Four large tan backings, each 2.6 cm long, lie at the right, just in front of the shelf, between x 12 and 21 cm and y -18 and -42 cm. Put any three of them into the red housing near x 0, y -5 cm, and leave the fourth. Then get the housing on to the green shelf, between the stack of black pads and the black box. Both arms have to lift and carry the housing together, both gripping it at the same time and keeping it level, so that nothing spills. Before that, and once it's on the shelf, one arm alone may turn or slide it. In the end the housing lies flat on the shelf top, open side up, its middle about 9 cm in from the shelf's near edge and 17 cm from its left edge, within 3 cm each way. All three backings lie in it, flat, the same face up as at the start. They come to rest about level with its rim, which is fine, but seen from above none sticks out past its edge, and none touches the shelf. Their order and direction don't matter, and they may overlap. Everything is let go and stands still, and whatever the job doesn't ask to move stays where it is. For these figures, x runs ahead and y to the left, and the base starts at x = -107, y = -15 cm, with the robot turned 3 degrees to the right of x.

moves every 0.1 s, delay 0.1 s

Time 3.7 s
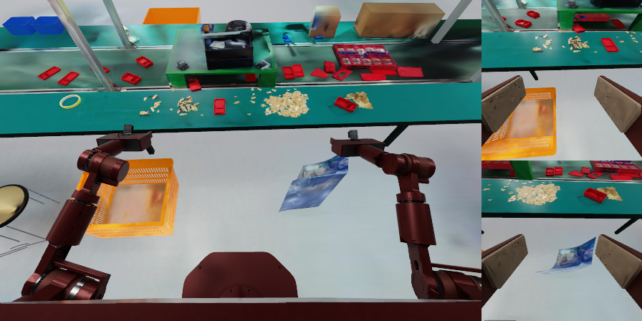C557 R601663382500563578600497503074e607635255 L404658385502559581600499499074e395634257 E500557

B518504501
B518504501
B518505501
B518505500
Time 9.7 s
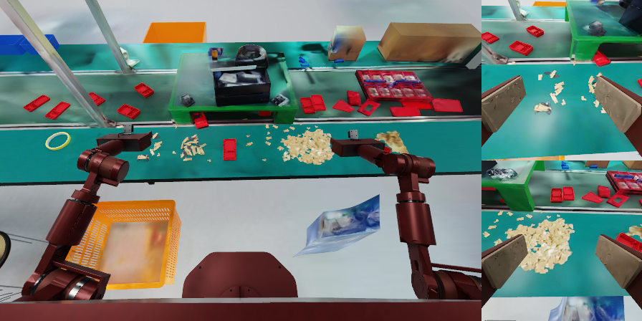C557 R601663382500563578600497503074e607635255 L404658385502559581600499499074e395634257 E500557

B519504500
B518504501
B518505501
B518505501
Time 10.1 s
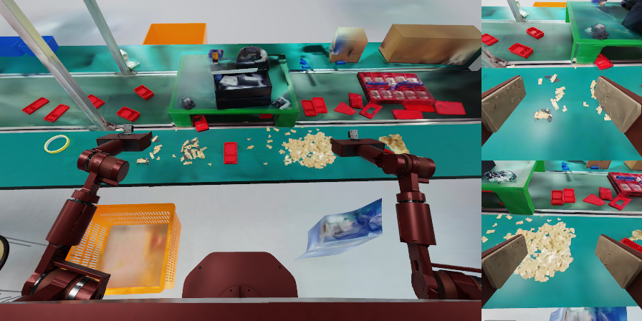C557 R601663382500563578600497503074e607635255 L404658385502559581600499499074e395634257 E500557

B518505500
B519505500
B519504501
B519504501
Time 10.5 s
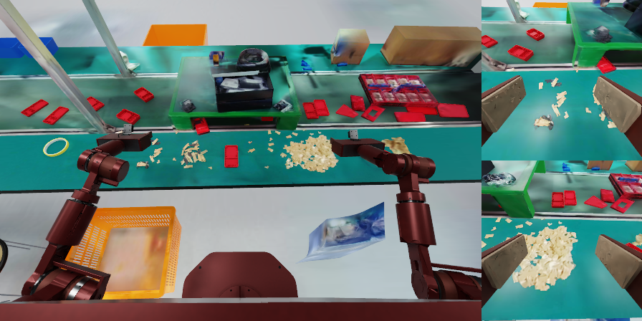C557 R601663382500563578600497503074e607635255 L404658385502559581600499499074e395634257 E500557

B519504501
B518505501
B518505500
B518505500
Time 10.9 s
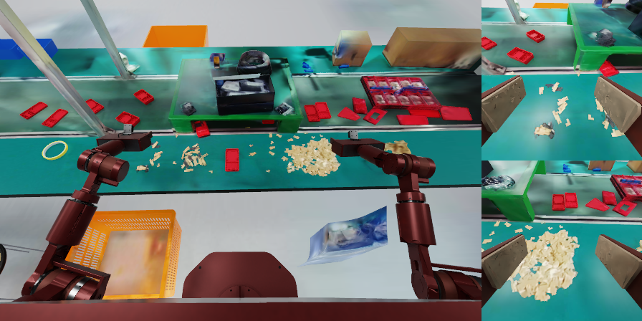C557 R601663382500563578600497503074e607635255 L404658385502559581600499499074e395634257 E500557

B518504501
B519504501
B519504500
B519505500
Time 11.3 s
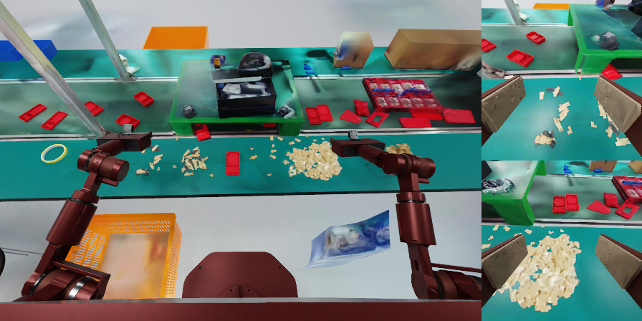C557 R601663382500563578600497503074e607635255 L404658385502559581600499499074e395634257 E500557

B519505501
B518505501
B518505501
B518504500
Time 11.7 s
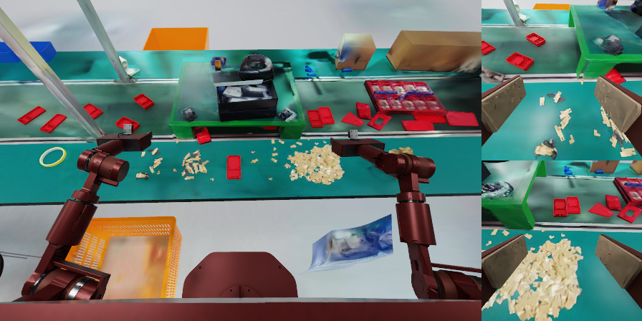C557 R601663382500563578600497503074e607635255 L404658385502559581600499499074e395634257 E500557

B518504501
B519504501
B519504500
B519505500
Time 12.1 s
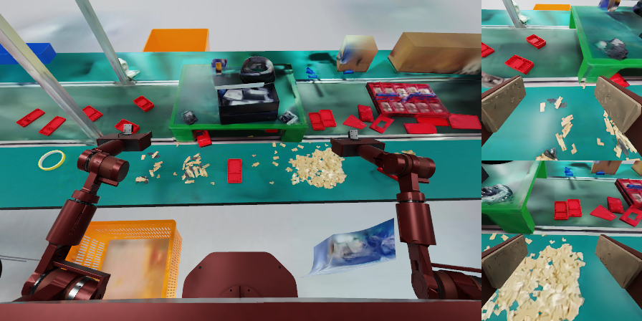C557 R601663382500563578600497503074e607635255 L404658385502559581600499499074e395634257 E500557

B519505501
B518505501
B518505501
B518504500
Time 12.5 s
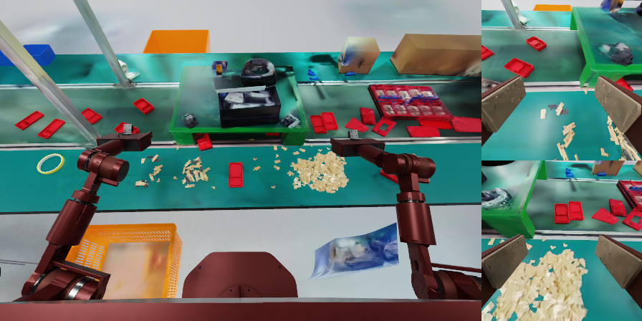C557 R601663382500563578600497503074e607635255 L404658385502559581600499499074e395634257 E500557

B518504500
B519504501
B519505501
B519505501
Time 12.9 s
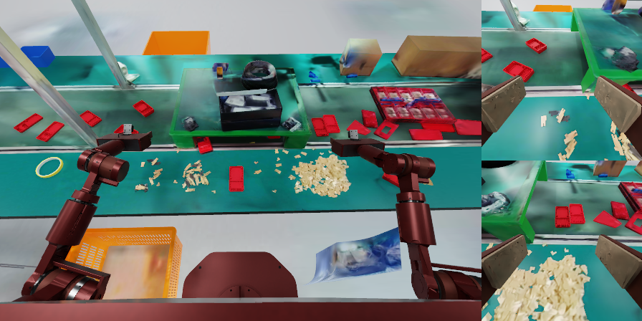C557 R601663382500563578600497503074e607635255 L404658385502559581600499499074e395634257 E500557

B519505500
B518504500
B518504500
B518504501
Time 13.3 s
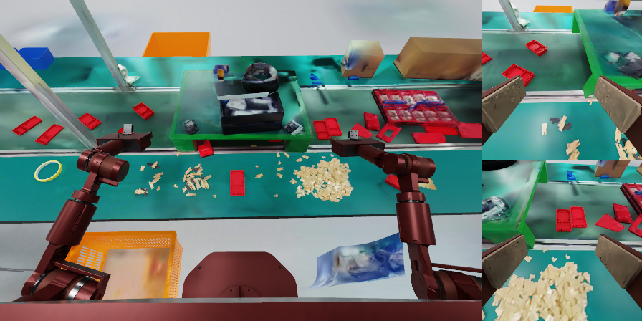C557 R601663382500563578600497503074e607635255 L404658385502559581600499499074e395634257 E500557

B518505501
B519505501
B519505501
B519505500
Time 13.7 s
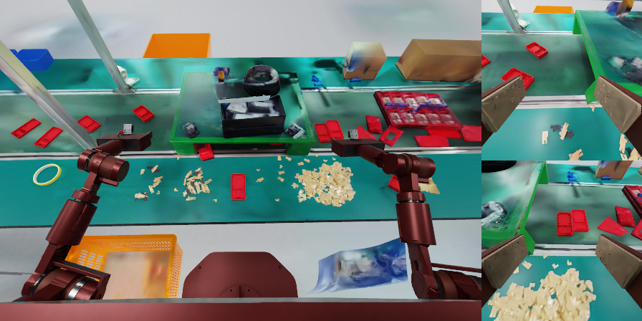C557 R601663382500563578600497503074e607635255 L404658385502559581600499499074e395634257 E500557

B519504500
B518504500
B518504501
B518505501
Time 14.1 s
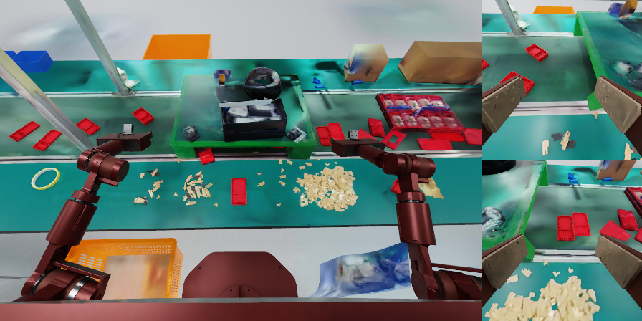C557 R601663382500563578600497503074e607635255 L404658385502559581600499499074e395634257 E500557

B518505501
B519505501
B519504500
B519504500
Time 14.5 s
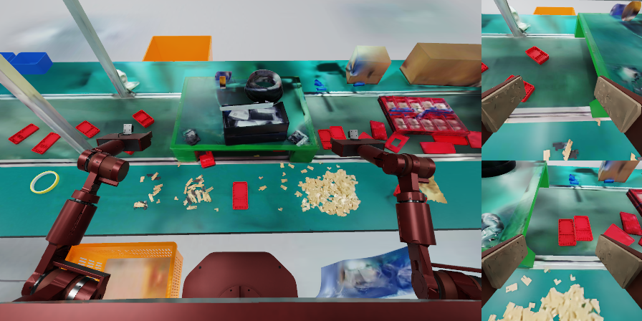C557 R601663382500563578600497503074e607635255 L404658385502559581600499499074e395634257 E500557

B519504501
B518505501
B518505500
B518505500
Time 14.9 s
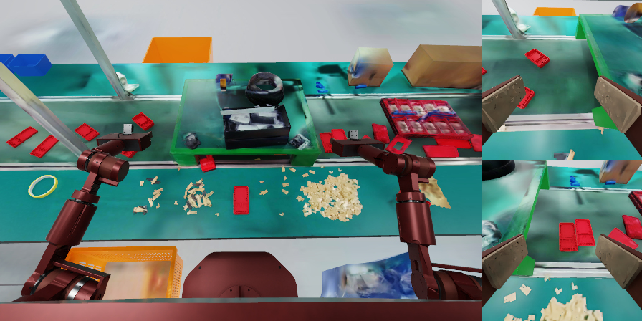C557 R601663382500563578600497503074e607635255 L404658385502559581600499499074e395634257 E500557

B518504501
B519504501
B519504501
B519505500
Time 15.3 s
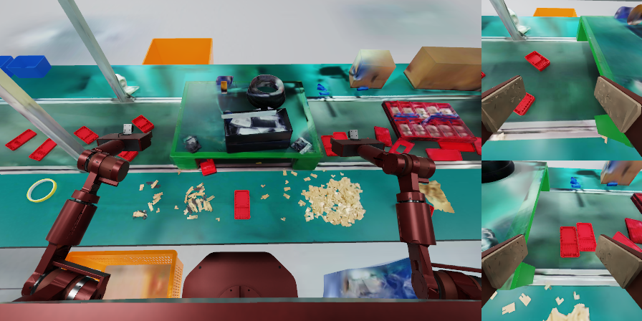C557 R601663382500563578600497503074e607635255 L404658385502559581600499499074e395634257 E500557

B519505500
B518505501
B518505501
B518504501
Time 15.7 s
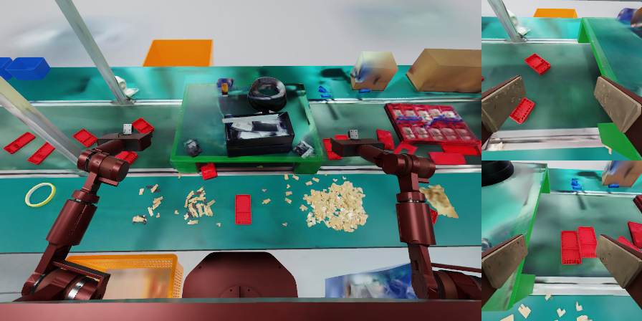C557 R601663382500563578600497503074e607635255 L404658385502559581600499499074e395634257 E500557

B518504500
B519504500
B519505501
B519505501
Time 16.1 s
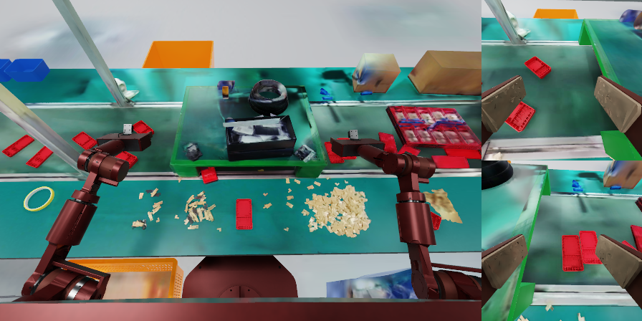C557 R601663382500563578600497503074e607635255 L404658385502559581600499499074e395634257 E500557

B519505501
B518504500
B518504500
B518504501
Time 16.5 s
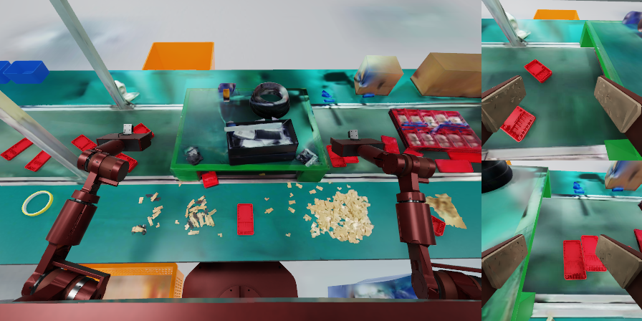C557 R601663382500563578600497503074e607635255 L404658385502559581600499499074e395634257 E500557

B518505501
B519505501
B519505500
B519504500
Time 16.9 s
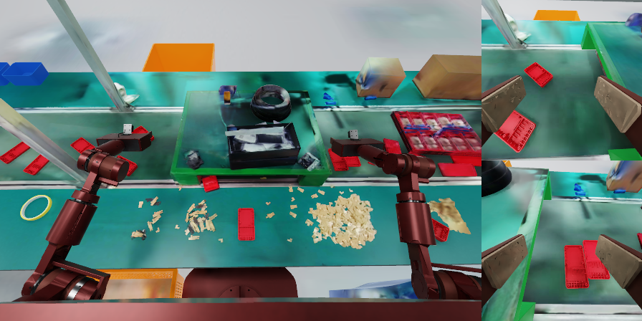C557 R601663382500563578600497503074e607635255 L404658385502559581600499499074e395634257 E500557

B519504501
B518504501
B518505501
B518505501
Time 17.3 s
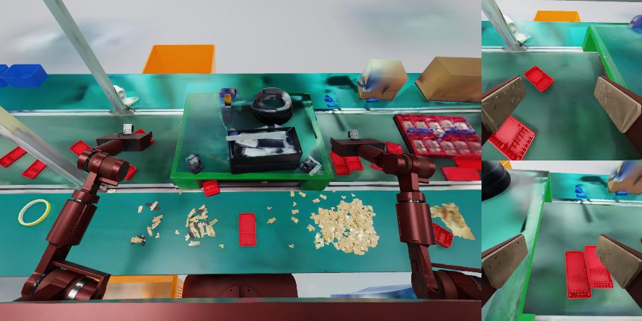C557 R601663382500563578600497503074e607635255 L404658385502559581600499499074e395634257 E500557

B518505500
B514504500
B509503500
hold
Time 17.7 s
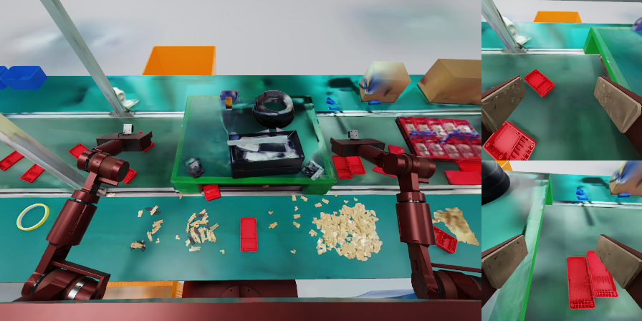C557 R601663382500563578600497503074e607635255 L404658385502559581600499499074e395634256 E500557

hold
hold
hold
R499499491499500500500 L504499497
R498498482498500500500 L509498495498500500500
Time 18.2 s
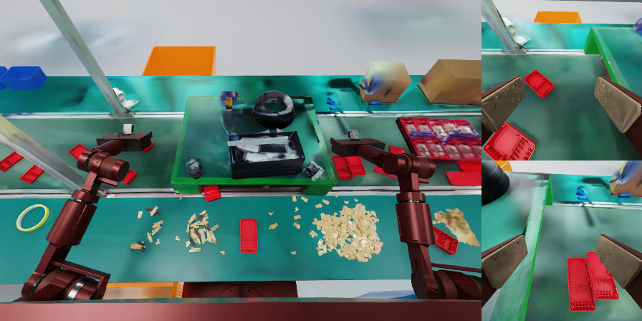C557 R601663381500563578600497503074e607635253 L403657384501559581600499499074e396634257 E500557

R497497465495500501500 L513497493497499500500
R495495451494501501500 L516496491497499500500
R494495442493501500500 L521495487495499500500
R494495436492500500500 L526494485494499500500
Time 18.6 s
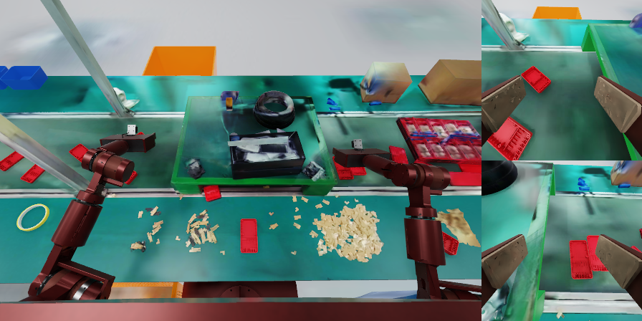C557 R599661361500569572600498503074e608637242 L411656380500564577600499501074e401634257 E500557

R494496435492500501500 L530493484494499500500
R493496435491500501500 L532493483494499500500
R485499437491501500500 L533493482494499500500
R478501439491501500500 L533493482493499499500e510496508
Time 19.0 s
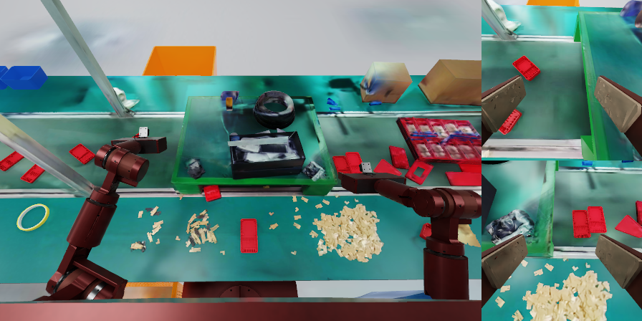C557 R596659333501578563600498501074e607638227 L424654372499571570600499502074e409633259 E500557

R466507446490500501500 L533492482493499499500e506495511
R457511454490500501500 L532492482494499501500
R449515465491500500500 L532493482494499500500
R443519475492499500500 L532492482494499500500e511493513
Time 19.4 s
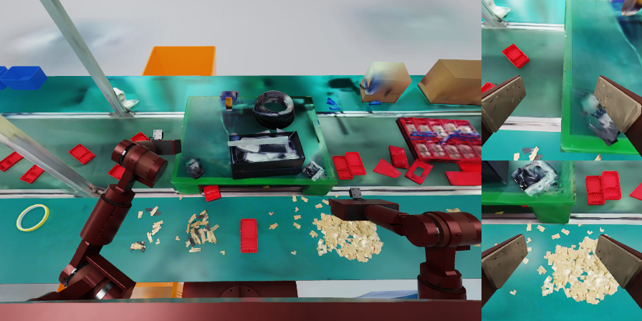C557 R578664313500586551600499501074e596638219 L438651364498578563600499505074e415631262 E500557

R441521483492499500500 L532492482493499500500e507491516
R439521487492500500500 L532492483493499500500
R439521489493500500500 L532492483494499500500
R437521489493499501500 L532492482494499500500e513489514
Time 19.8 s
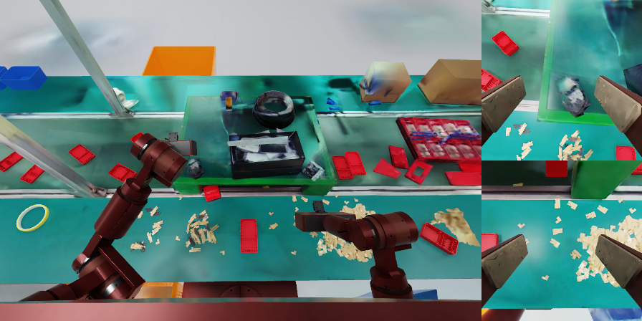C557 R552674306500592539600499501074e580637218 L452648356497584554600499507074e422627268 E500557

R439521489493499500500 L530492483494499500500e508488517
R440521489493499500500e473495516 L528492485494500500500
R441520489493499500500e478496521 L524494486495499500500
R444519491494499500500 L522495488496499500500e507490512
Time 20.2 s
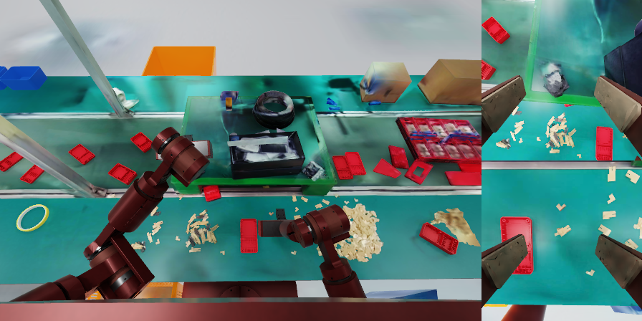C557 R526684301499596529600500502074e566634223 L464645349496588547600500508074e428623273 E500557

R453515493495499500500 L516496491497500500500e498491515
R463513493495499500500e487496521 L511496494498500500500
R474509496e497500522 L509497495498500500500
R484505499499499500500 L509498495498500500500e497493511
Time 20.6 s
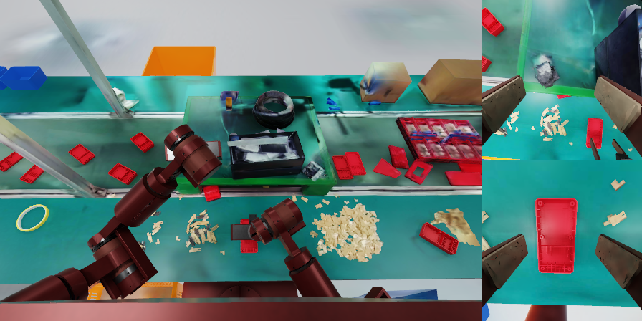C557 R508689298498597523600501503074e559631230 L470643346496590543600500509074e429620276 E500557

R492502500 L505499497e493495511
R498500500
hold
hold
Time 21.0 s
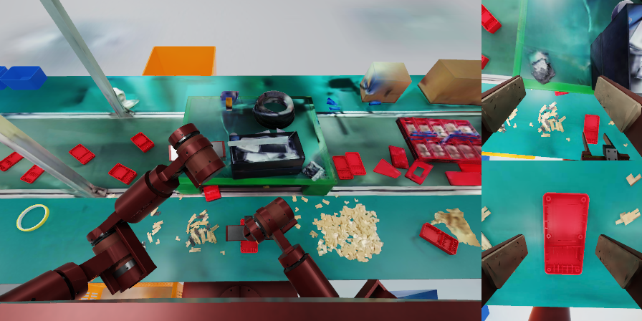C557 R507691298499598521600500503074e559631232 L472643345496591542600500509074e429619278 E500557

R502509501500502500500
R504519501
R502518500
R501515500500501500500e512505512
R500508500e510505512
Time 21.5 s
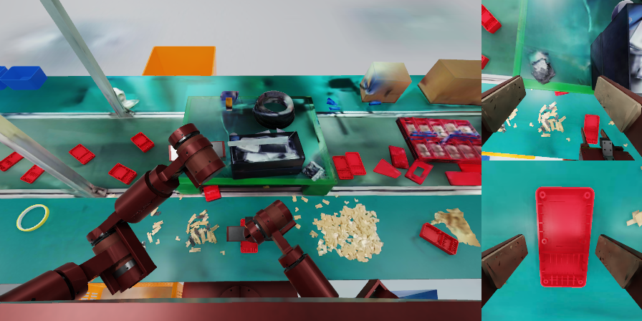C557 R507697297498598522600502501074e560632233 L472643345496591542600500509074e429619278 E500557

R501502502
hold
hold
R500500499500500500481
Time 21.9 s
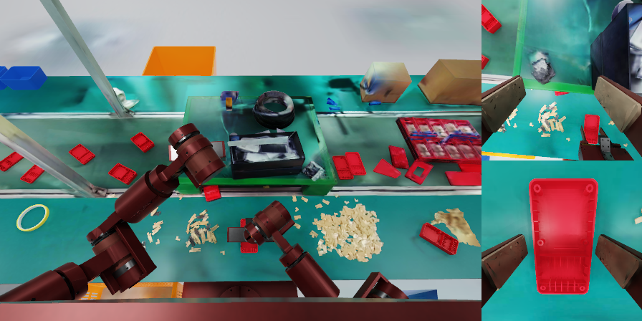C557 R508698298499598522600501501074e563633235 L472643345496591542600500509074e429619278 E500557

R500500499500500500481
R500499500500500500495
hold
R500500500500500500495
R500500500500500500506
hold
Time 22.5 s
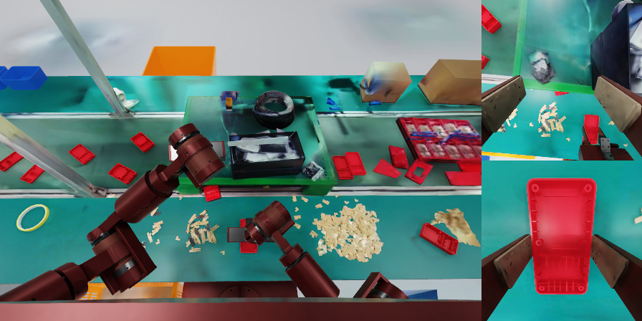C557 R508698298499598522600501501060e563633235 L472643345496591542600500509074e429619278 E500557

R498500500500495500500
R496500500500489500500
R492500500500481500500
R489500500500475500500e515505520
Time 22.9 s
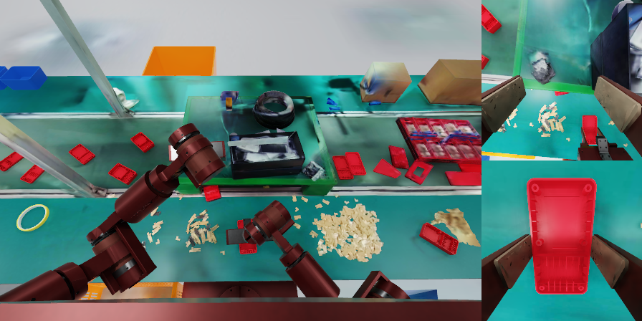C557 R505698297495598521598501519060e564634237 L472643345496591542600500509074e429619278 E500557

R490500500500476500500e515504522
R492500501500478499500
R493500500500485500500
R496499500500491500500
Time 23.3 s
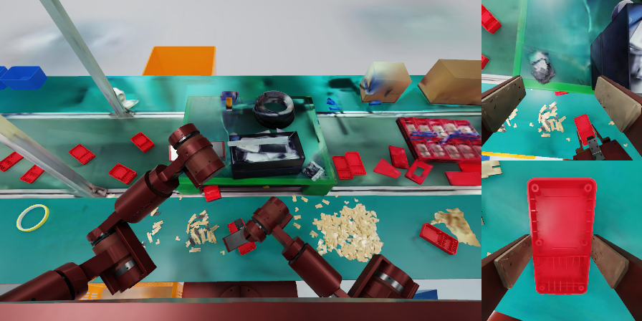C557 R501698297489598519587501549060e568635244 L472643345496591542600500509074e429619278 E500557

R498500500500495500500
Re505501506
Re504501505
hold
